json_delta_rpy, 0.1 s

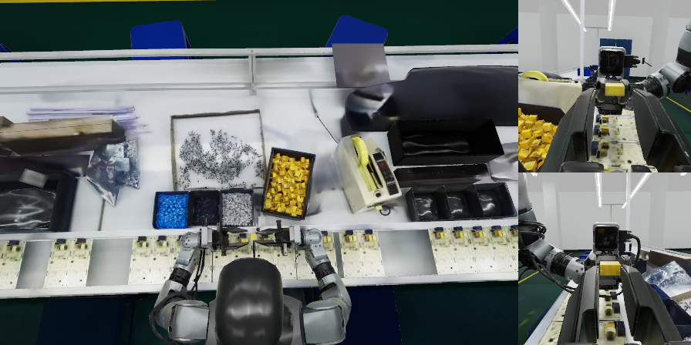R 201 -5 206, -4 94 34, 100 5 -2, 16. L 200 36 208, 4 -93 35, -100 -4 1, 29. Camera 78 3 1079, 34 -1 -94, 1 -100 1

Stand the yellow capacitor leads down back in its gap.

{"right": {"grip": 0.00}, "left": {"position": {"x": 0.3, "y": -1.5, "z": 0.0}, "grip": 0.35}}
